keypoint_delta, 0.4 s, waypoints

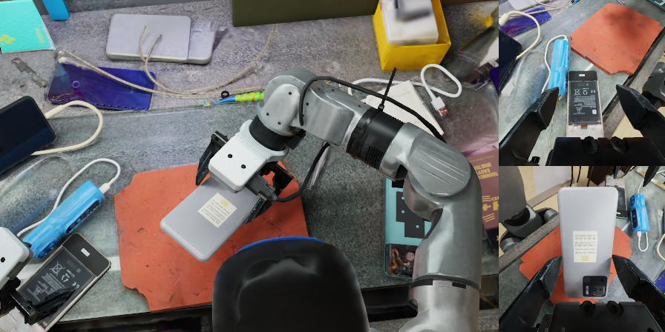R -31 787 325, -48 76 -44, -77 -13 62, 74. L -257 812 239, 52 66 55, 74 -2 -68, 81. Camera 882, 0 90 43, 100 0 0

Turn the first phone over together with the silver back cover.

R532518514386400499469408466 L513506534557385479586409513
